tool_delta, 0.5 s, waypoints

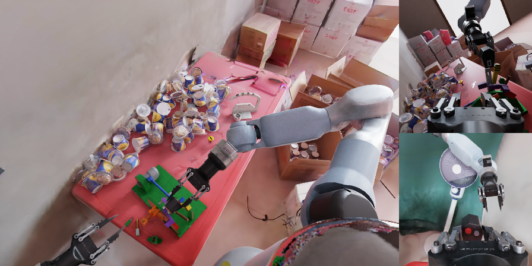R -78 665 236, -72 29 -63, -69 -32 65, 38. L -232 674 186, 65 26 72, 56 48 -68, 38. Camera 906, 0 80 60, 100 0 0

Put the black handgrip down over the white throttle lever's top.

R492501502501507499462 L500500500500500500501
